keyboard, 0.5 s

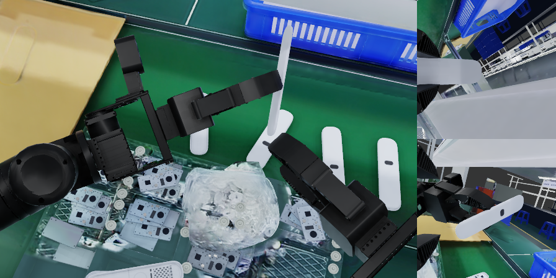R 88 485 277, -60 12 79, 31 95 9, 72. L 86 490 392, 93 -12 34, 9 -83 -55, 36. Camera 762, 0 85 52, 100 0 0

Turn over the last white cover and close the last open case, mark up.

R> a13 f2 w1 k1 q4 l2 L> d11 f5 w13 i16 q7 j10 x11
